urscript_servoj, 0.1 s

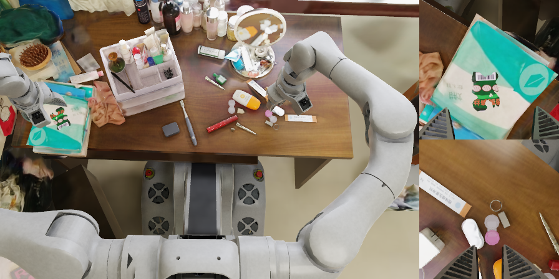R joints 6 -46 -107 -83 -82 68 6, 534 -241 87, 8 4 -100, -57 82 -1, 29. L joints -50 74 157 -89 28 -42 -46, 468 498 158, 15 9 -98, -50 87 0, 101. Camera -13 -10 1306, 32 -1 -95, 1 -100 1
servoj([0.1083, -0.8021, -1.8688, -1.4483, -1.4269, 1.1885, 0.1051]) # right
rq_move(193) # right
servoj([-0.8702, 1.2945, 2.7346, -1.5530, 0.4817, -0.7353, -0.8030]) # left
rq_move(40) # left

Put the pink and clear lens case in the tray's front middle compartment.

servoj([0.0538, -0.7744, -1.8940, -1.4160, -1.4836, 1.1467, 0.0628]) # right
rq_move(194) # right
rq_move(37) # left
